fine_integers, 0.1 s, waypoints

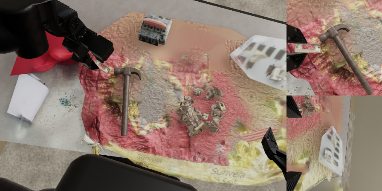R 380 -342 186, 80 20 -57, 25 -97 1, 103. L 384 261 118, 1 -18 -98, -97 23 -5, 20. Camera 150 -1 859, 24 10 -97, 37 -93 0
37981,-34194,18615,-26706,-3392,-13988,10300,38427,26057,11837,18777,-23735,2200,1992

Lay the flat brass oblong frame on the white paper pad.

37981,-34194,18615,-26706,-3392,-13988,10300,30413,39563,9442,23541,-19621,2481,0
